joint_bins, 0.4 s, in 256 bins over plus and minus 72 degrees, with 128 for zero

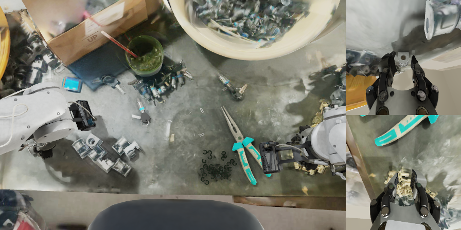R joints -42 -24 22 -104 -56 -55 48, 321 -289 14, -3 14 -99, 98 18 0, 33. L joints 5 -42 26 -98 21 -8 -74, 307 317 21, -15 31 -94, -91 -41 1, 37. Camera 193 -2 1144, 17 1 -98, 5 -100 0

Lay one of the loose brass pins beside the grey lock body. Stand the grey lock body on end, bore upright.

128 128 128 128 128 128 128 0 123 126 135 127 126 130 132 0
